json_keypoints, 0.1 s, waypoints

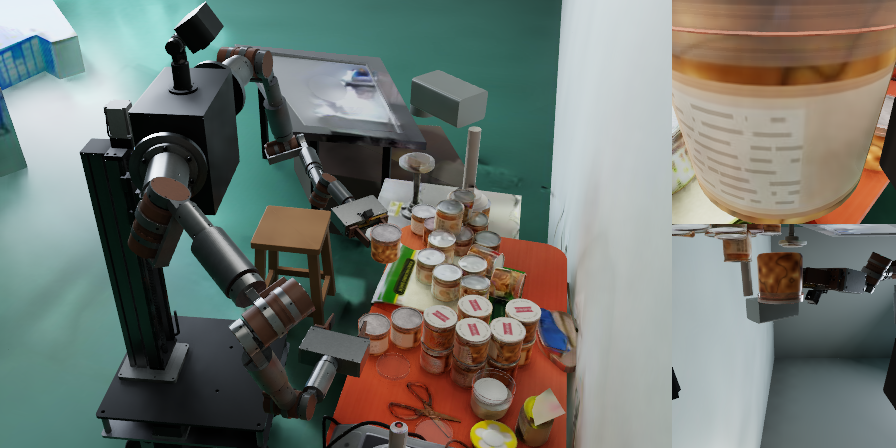R 396 -333 196, 21 97 -8, -98 21 1, 71. L 449 39 192, 59 -80 -16, -81 -59 -2, 70. Camera 493 -1562 1330, -8 82 -56, 99 10 0
{"right": {"points": [370.9, -449.7, 205.1, 440.6, -342.3, 195.5, 351.4, -323.1, 196.6]}, "left": {"points": [378.6, 134.2, 210.9, 412.7, 12.2, 191.3, 485.2, 65.3, 192.9]}}

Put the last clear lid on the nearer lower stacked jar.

{"right": {"points": [371.6, -449.6, 205.7, 441.6, -342.2, 196.4, 351.6, -322.9, 197.3]}, "left": {"points": [385.4, 123.7, 200.0, 430.6, 7.0, 183.3, 491.2, 56.6, 185.0]}}
